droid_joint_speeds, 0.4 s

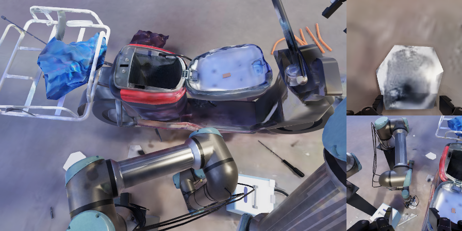R joints 70 -66 46 -38 -72 37, 538 -238 1036, -36 46 -81, 86 50 -10, 62. L joints 31 19 89 -200 -86 111, 328 22 9, 7 1 -100, 18 -98 0, 87. Camera 93 28 1397, 41 16 -90, 17 -98 -9

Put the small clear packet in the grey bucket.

[0.00, 0.00, 0.00, 0.00, 0.00, 0.00, 0.29, -0.57, 0.20, 0.00, -0.10, 0.74, -0.58, 0.00]
